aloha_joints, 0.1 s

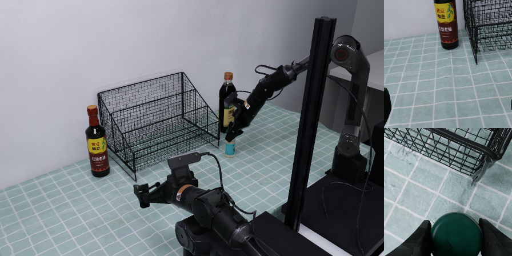R joints 24 95 -50 -2 20 1, 339 -127 87, 41 21 -89, 44 -90 -1, 39. L joints -3 -1 0 -2 22 5, 175 293 168, 95 -1 -31, -5 -99 -12, 100. Camera -473 694 735, 69 -55 -48, -62 -78 0
[-0.057, -0.016, 0.008, -0.028, 0.385, 0.093, 1.00, 0.422, 1.658, -0.872, -0.029, 0.358, 0.014, 0.39]

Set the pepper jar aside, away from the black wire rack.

[-0.057, -0.016, 0.008, -0.028, 0.385, 0.093, 1.00, 0.423, 1.648, -0.867, -0.041, 0.352, 0.025, 0.00]
